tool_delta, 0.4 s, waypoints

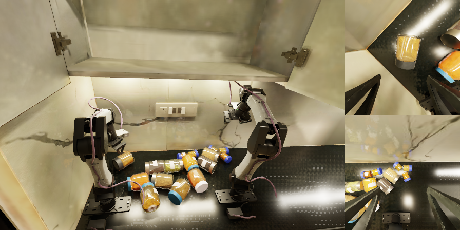R 380 441 778, -4 89 46, 99 -1 10, 90. L -293 601 687, 7 99 15, 82 3 -57, 90. Camera 758, 3 47 88, 100 -6 0

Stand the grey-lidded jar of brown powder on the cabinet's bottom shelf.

L481506542493497513500
